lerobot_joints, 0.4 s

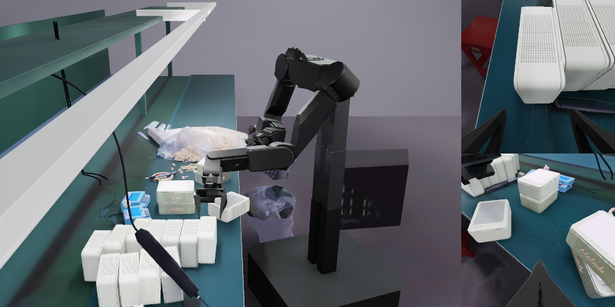R joints -5 26 72 -121 -3 -56 37, 295 -41 142, 86 29 -42, 32 -95 -1, 0. L joints 43 -1 -17 46 31 79 -20, 569 325 90, 29 72 -63, 93 -37 1, 71. Camera 984 1690 840, -32 -88 -34, -94 34 0
{"right_j1.pos": -4.8, "right_j2.pos": 25.8, "right_j3.pos": 71.5, "right_j4.pos": -120.5, "right_j5.pos": -2.7, "right_j6.pos": -55.6, "right_j7.pos": 37.4, "right_grip.pos": 0, "left_j1.pos": 42.8, "left_j2.pos": -0.6, "left_j3.pos": -17.1, "left_j4.pos": 45.6, "left_j5.pos": 30.8, "left_j6.pos": 79.4, "left_j7.pos": -20.1, "left_grip.pos": 71}

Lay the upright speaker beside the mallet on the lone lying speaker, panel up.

{"right_j1.pos": -4.8, "right_j2.pos": 25.8, "right_j3.pos": 71.5, "right_j4.pos": -120.5, "right_j5.pos": -2.7, "right_j6.pos": -55.6, "right_j7.pos": 37.4, "right_grip.pos": 0, "left_j1.pos": 43.0, "left_j2.pos": -0.8, "left_j3.pos": -17.0, "left_j4.pos": 45.2, "left_j5.pos": 31.2, "left_j6.pos": 79.4, "left_j7.pos": -20.3, "left_grip.pos": 72}
